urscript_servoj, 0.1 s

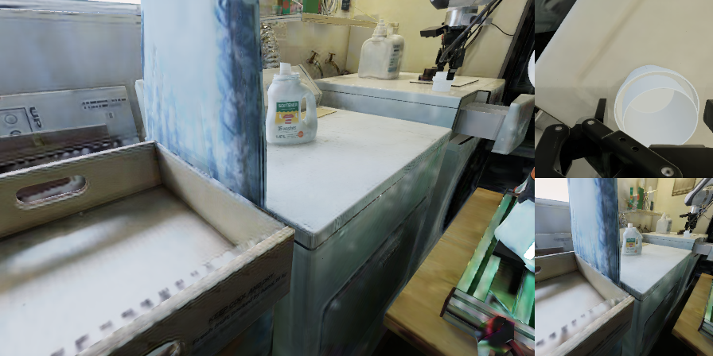R joints -54 22 0 -93 0 116 85, 389 -542 120, -1 1 -100, 64 -77 -1, 88. Camera 60 645 258, 67 -59 -46, -67 -74 -2
servoj([-0.9485, 0.3873, -0.0021, -1.6273, 0.0061, 2.0196, 1.4853])
rq_move(0)

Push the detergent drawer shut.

servoj([-0.9607, 0.3328, -0.0113, -1.6455, 0.0136, 1.9859, 1.4630])
